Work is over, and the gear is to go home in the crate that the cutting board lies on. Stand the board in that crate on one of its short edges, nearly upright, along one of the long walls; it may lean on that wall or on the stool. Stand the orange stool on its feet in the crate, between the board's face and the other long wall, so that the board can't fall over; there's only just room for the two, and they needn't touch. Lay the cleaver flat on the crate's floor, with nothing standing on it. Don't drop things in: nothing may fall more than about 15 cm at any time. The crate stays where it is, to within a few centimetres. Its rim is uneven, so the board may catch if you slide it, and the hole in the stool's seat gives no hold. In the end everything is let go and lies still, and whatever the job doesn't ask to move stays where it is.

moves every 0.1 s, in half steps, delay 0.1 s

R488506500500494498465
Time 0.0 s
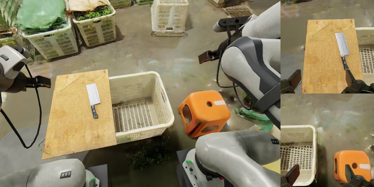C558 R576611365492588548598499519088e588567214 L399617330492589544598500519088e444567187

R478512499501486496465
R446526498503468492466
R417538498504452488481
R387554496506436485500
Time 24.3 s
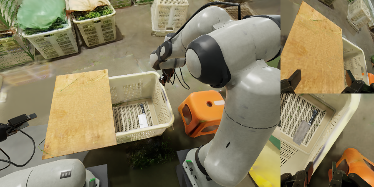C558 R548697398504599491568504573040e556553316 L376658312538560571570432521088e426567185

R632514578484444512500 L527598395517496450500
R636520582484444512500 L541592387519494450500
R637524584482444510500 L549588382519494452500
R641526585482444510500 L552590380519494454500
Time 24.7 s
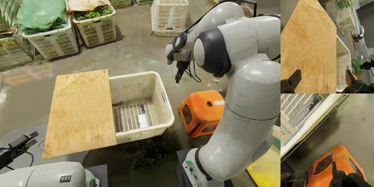C558 R570697405501599485546513588040e564556324 L379674296547541578548414516088e419569184

R643526585482442510500 L553596384518496456500
R645526585484442510500 L552598390518498456500
R647526586484442510500 L546606420518500456500
R649526586482442510500 L535614453522500459500
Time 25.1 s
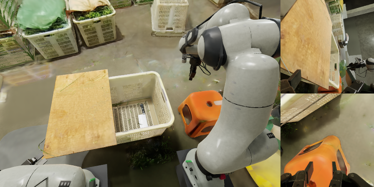C558 R597699415502597477517522596040e573565335 L388691275550522584523403512088e413579180

R638526582484446510500 L525616495523500463500
R626526581484450510500 L518618527525498467500
R591524568489460506500 L510596540522500475500
R564520558489468505500 L506574539517500480500
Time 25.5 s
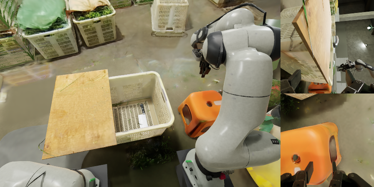C558 R616701421504596472496528596040e581574342 L392706271551510586509401506088e406593174

R530516545493478503500 L502542527512502486500
R507510533495484503500 L502520514507504491500
R498506526495488503500 L503504505503504494500
R495504521495490503500 L506498501501506496500
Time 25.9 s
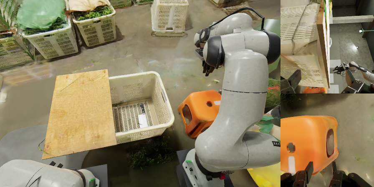C558 R622703425505595471488530595040e585580346 L392713275549501587503400500088e402608171

R497502520496492501500 L508496501501506496500
R499504518498492502500 L510496503501506496500e507510497
R501506520500494502500 L506498503
R501502518 L501498506
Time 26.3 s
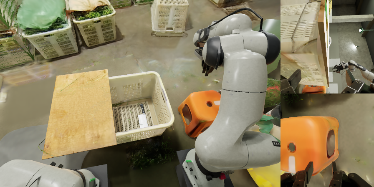C558 R621703425505595469486531594040e585581347 L393713275551501586502400500088e402609171

R502498516 L497498508
R500494512 L495500507
R499492506 L497500504
R498494502
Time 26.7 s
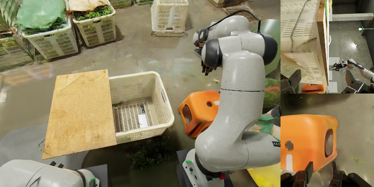C558 R622704428505595469484531594040e585584348 L393713275552501585502400500088e402609171

R496496497
R495498495
R495498495
R497498495
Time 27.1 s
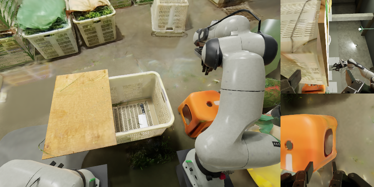C558 R622703428505595469484531594040e585584348 L393713276552500585502400499088e402610171

R497498495
R497498495
R497498495
R497498495
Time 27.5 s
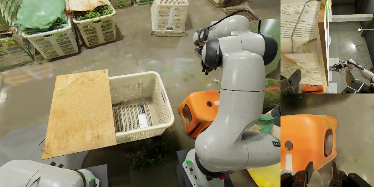C558 R622703428505595469484531594040e585584348 L392713275551500586502400499088e403610171

R497498495
R497498495
R496498497
R496498499
hold
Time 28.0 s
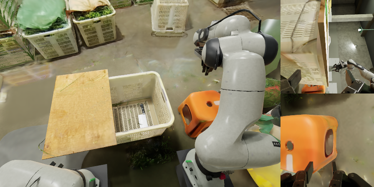C558 R622703427505595469484531594040e585583348 L392713275551500586502400499088e403610171

hold
hold
hold
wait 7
L505502509500500500474
